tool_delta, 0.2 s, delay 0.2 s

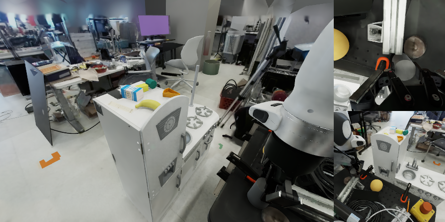R 236 330 157, 6 100 -3, -43 0 -90, 45. Camera 373, 1 57 82, 100 -1 0

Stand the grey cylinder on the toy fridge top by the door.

R485496440500500500460
